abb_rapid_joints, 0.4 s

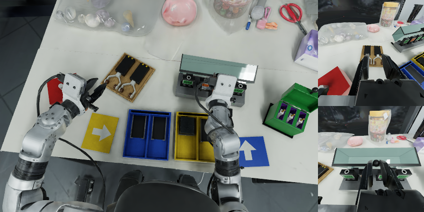R joints -36 -6 5 -13 22 50 -25, 421 -115 128, 96 -3 -27, -3 -100 -1, 16. L joints -3 59 18 -20 -58 38 -12, 335 228 148, 87 -35 -35, -37 -93 1, 27. Camera 94 17 692, 34 5 -94, 15 -99 0
T_ROB_R: MoveAbsJ [-35.6,-6.2,5.0,-13.4,22.4,49.6,-25.5], vmax, fine, tool0;
T_ROB_R: g_MoveTo 15.9;
T_ROB_L: MoveAbsJ [-2.9,59.4,18.0,-20.0,-58.3,38.0,-12.5], vmax, fine, tool0;
T_ROB_L: g_MoveTo 27.0;

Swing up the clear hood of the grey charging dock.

T_ROB_R: MoveAbsJ [-42.1,-6.8,4.6,-0.3,20.3,40.2,-22.3], vmax, fine, tool0;
T_ROB_R: g_MoveTo 10.6;
T_ROB_L: g_MoveTo 27.5;
